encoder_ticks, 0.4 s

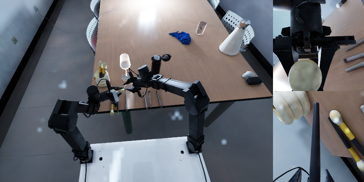R joints 34 109 78 -8 -29 95, 379 60 138, 27 78 -57, -61 -32 -73, 26. L joints -14 97 35 58 56 54, 342 78 160, 36 -93 -3, -61 -21 -76, 13. Camera -179 22 881, 57 -3 -82, -8 -100 -2
2437,3292,2934,1961,1717,3133,26,1887,3156,2450,2713,2682,2663,13

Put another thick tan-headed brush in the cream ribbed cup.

2438,3285,2954,1905,1727,3089,27,1900,3105,2442,2650,2665,2643,0
